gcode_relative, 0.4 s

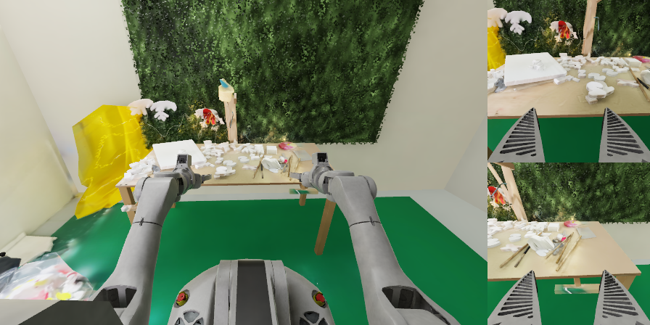R 509 -248 97, 90 -2 -44, -2 -100 1, 118. L 508 239 86, 89 0 -45, 1 -100 1, 118. Base. Camera -248 25 545, 89 0 -46, 0 -100 0

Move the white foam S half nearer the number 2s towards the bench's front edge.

M100 (base) 18.5 7.9 -1.7
